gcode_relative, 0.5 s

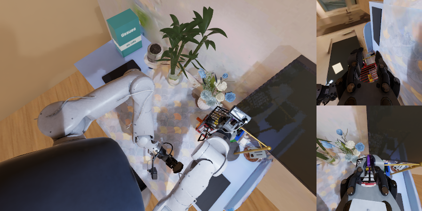R 607 33 383, 86 38 -34, 40 -92 -1, 11. L 327 -62 132, 46 -83 -32, 0 37 -93, 32. Camera 230 -11 1020, 15 33 -93, 91 -41 0

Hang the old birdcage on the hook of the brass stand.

T1 G91 G1 X14.9 Y-27.0 Z-4.6 A-0.4 B0.7 C0.5 S0.0
T2 G91 G1 X0.0 Y0.0 Z0.0 A0.0 B0.0 C0.0 S32.4
